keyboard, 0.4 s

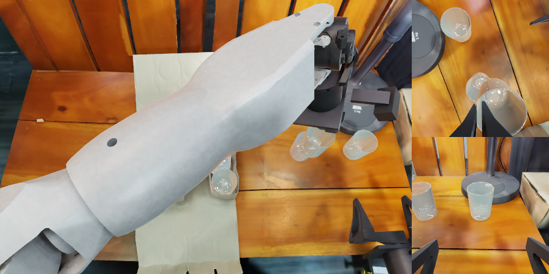R 333 624 106, -6 23 97, 100 1 6, 89. L 210 536 229, 32 94 -11, -31 0 -95, 5. Camera 693, 1 93 36, 100 -1 0

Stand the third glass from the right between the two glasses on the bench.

L> d39 f1 w10 x5
